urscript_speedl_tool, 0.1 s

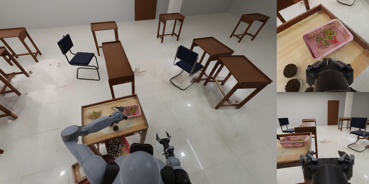R 236 1113 473, -12 27 96, 99 0 13, 90. L -122 1146 649, 17 88 45, 95 -1 -32, 3. Camera 1427, 1 75 66, 100 -1 0

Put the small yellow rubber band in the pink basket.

speedl(in_tool([0.000, 0.000, 0.000, 0.00, 0.00, 0.00]), a=5) # right
rq_move(0) # right
speedl(in_tool([0.118, -0.018, 0.068, -0.02, 0.00, 0.01]), a=5) # left
rq_move(254) # left
